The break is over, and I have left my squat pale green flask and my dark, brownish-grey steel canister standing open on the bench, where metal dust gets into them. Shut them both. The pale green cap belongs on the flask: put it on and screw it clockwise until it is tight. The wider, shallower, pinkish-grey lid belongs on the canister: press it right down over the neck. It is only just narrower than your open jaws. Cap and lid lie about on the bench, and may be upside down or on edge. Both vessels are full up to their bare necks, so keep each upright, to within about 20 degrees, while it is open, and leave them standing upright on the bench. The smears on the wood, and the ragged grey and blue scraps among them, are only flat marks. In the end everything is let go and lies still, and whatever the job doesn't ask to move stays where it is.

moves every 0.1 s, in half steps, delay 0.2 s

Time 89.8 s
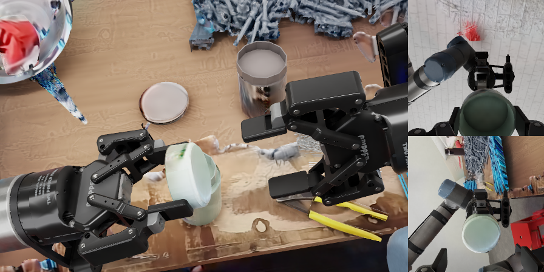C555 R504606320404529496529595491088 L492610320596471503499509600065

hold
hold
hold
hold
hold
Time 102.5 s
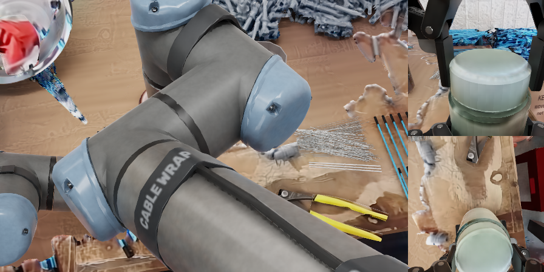C555 R488663352499600500492500400065 L494676353595530508509500400070

R502506500498572498490
R502506500498572498490
R502506500498570498490
R502504500500570498490
R500500500500500500490
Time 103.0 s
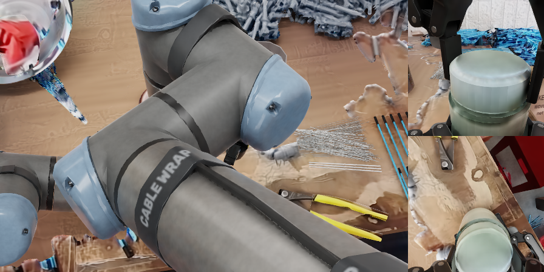C555 R488663352499600500456500410066 L494676352595531508509499400070

R500500500500500500490
R500500500500488500490
R498500502500492500490
R498500504
R498500504
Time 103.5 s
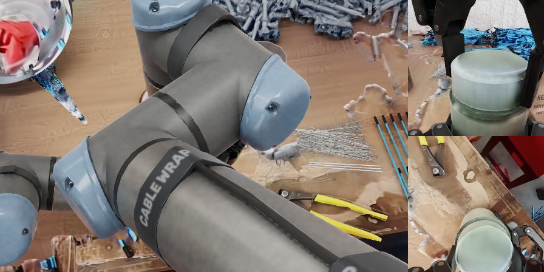C555 R488663352499600500449500414066 L494676352595531508509499400070

R498500504
R498498504
R498498504
R498498504500510500490
R500498504500518500490
